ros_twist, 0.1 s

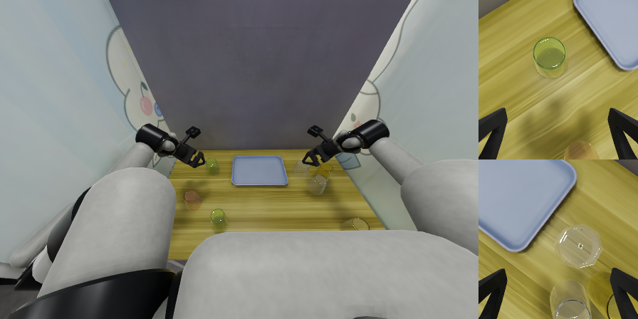R 512 -256 174, 41 31 -86, 60 -80 -1, 89. L 509 258 184, 43 -30 -85, -57 -82 0, 89. Base. Camera 67 57 626, 70 1 -72, -1 -100 -2

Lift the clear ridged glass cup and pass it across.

right_twist: {linear: {x: 0.108, y: -0.023, z: -0.074}, angular: {x: -0.25, y: 0.16, z: 0.65}}
right_gripper: {position: 0.089}
left_twist: {linear: {x: 0.000, y: 0.000, z: 0.000}, angular: {x: 0.00, y: 0.00, z: 0.00}}
left_gripper: {position: 0.089}
cmd_vel: {linear: {x: 0.000, y: 0.000}, angular: {z: 0.00}}
